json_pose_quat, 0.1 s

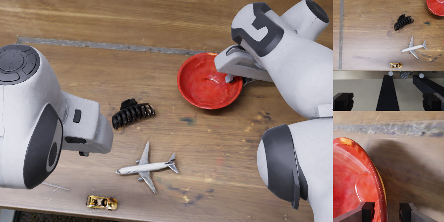R 671 -93 42, -14 50 -86, 22 -83 -52, 28. L 332 244 326, 3 -1 -100, -1 -100 1, 78. Camera 3 25 1135, 46 4 -89, 9 -100 0
{"right": {"position": [0.671, -0.093, 0.042], "rotation": [0.266, -0.955, -0.126, 0.037], "gripper": 0.028}, "left": {"position": [0.332, 0.244, 0.326], "rotation": [0.003, 1.000, -0.007, 0.014], "gripper": 0.078}}

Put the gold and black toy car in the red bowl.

{"right": {"position": [0.672, -0.094, 0.044], "rotation": [0.267, -0.955, -0.126, 0.037]}}
